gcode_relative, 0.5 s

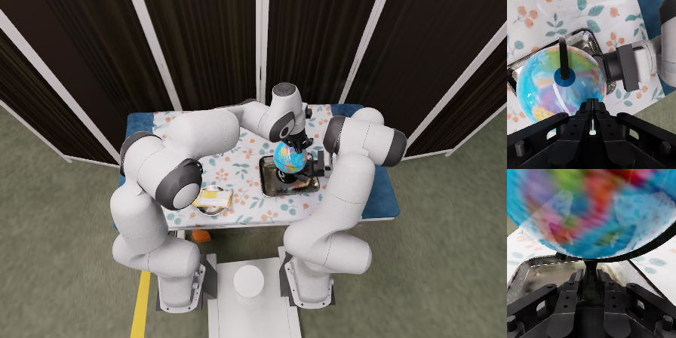R 418 -206 43, 13 96 -24, 99 -13 0, 17. L 403 -223 241, -7 -25 -97, -37 -89 26, 2. Camera -188 -35 1235, 46 -1 -89, -3 -100 -1

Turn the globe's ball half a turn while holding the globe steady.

T1 G91 G1 X0.2 Y0.3 Z0.2 A0.0 B0.0 C0.0 S0.1
T2 G91 G1 X7.0 Y21.3 Z-1.1 A-0.5 B-6.6 C-24.9 S0.2
